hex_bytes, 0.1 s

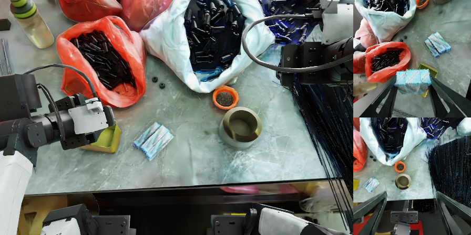R 253 378 279, 1 89 46, 100 -1 1, 98. L -184 524 249, 38 74 55, 31 46 -83, 61. Camera 697, 2 90 43, 100 -2 0

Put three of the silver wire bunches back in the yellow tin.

8008008008008008000007B98468687EF7FE7F8CD9
